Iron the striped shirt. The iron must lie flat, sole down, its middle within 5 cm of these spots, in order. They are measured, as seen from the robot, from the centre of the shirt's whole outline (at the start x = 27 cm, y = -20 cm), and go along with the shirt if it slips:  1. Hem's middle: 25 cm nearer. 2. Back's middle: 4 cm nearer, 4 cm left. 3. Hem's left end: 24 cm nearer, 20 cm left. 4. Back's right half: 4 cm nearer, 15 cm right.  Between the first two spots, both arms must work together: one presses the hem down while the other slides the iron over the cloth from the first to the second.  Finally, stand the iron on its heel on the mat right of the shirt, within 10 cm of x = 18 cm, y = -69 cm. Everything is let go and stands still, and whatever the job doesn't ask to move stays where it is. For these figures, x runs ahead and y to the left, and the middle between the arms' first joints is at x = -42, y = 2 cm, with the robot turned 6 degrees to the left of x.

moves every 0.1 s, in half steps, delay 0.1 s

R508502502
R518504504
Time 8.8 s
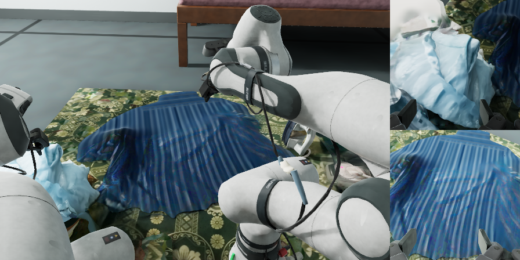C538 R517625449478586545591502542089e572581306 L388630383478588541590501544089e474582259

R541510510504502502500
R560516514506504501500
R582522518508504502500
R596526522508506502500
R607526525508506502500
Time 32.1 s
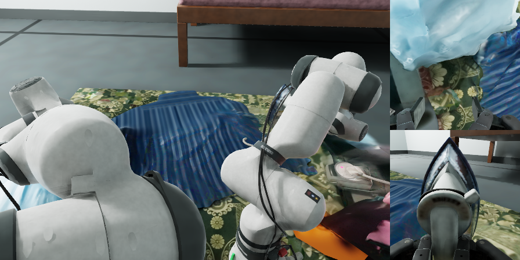C538 R610695534447527580583500555028e590593415 L426664388517598506524490596070e476567284

R503506495500500500538
R499502497499500502530
R499500497499500502522
R499500497499500502513
R505496489
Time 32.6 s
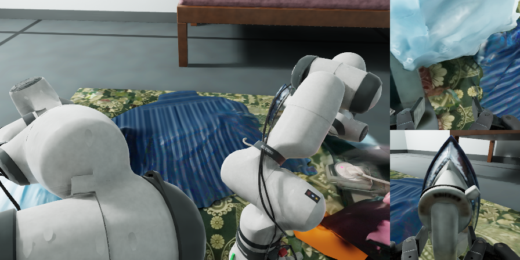C538 R611696533447527580583499555064e590593415 L426664388517598506524490596070e476567284

R510494483
R523486464
R530482450
R533472443498500499500
R532466444496500498500
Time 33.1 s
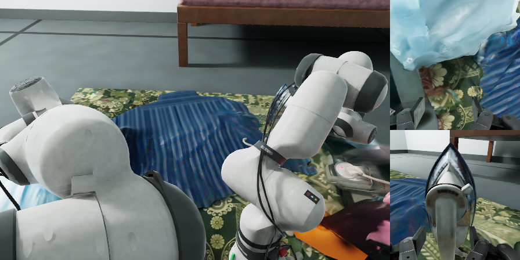C538 R616693526447527580583499555066e591590412 L426664388517598506524490596070e476567284

R524450452489498495500
R522440457484498492500
R518438466483500490500
R513450473484500491500
R505476480489500495500
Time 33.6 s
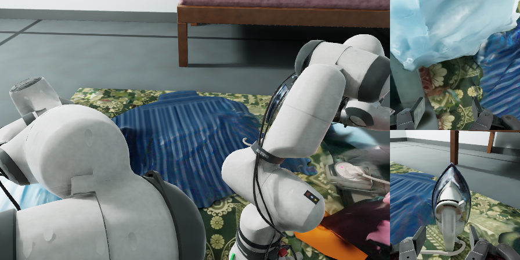C538 R623679515449539577583499556066e586578404 L426664388517598506524490596070e476567284

R506486487493500497500
R501498494
R499500497
hold
hold
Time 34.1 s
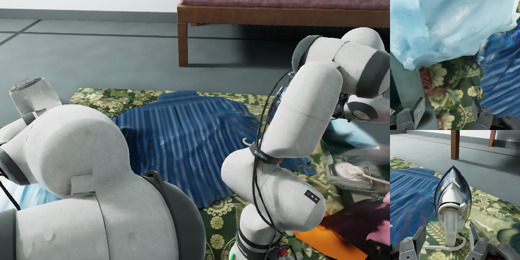C538 R624676513450544575583499556066e583574402 L426664388517598506524490596070e476567284

hold
hold
hold
hold
hold
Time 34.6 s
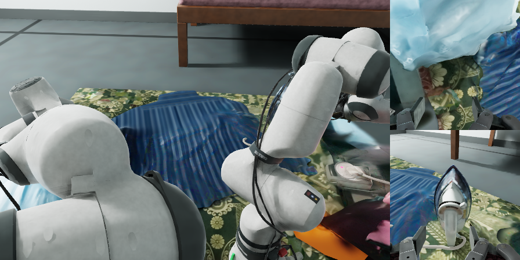C538 R624676513450544575583500556066e583574402 L426664388517598506524490596070e476567284

hold
hold
hold
hold
hold
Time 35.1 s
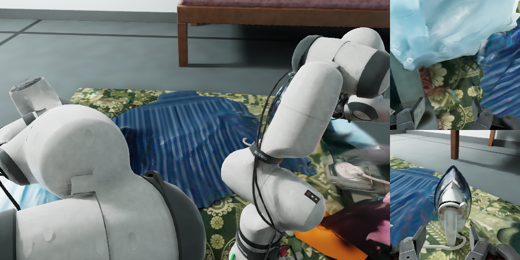C538 R624676513450544575583500556066e583574402 L426664388517598506524490596070e476567284

hold
hold
hold
hold
hold
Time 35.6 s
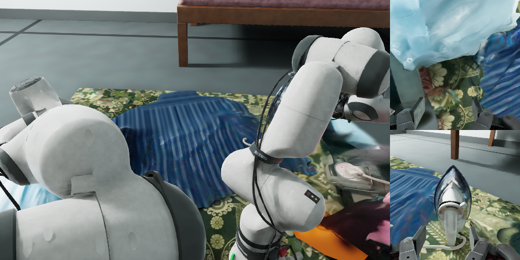C538 R624676513450544575583500556066e583574402 L426664388517598506524490596070e476567284

done
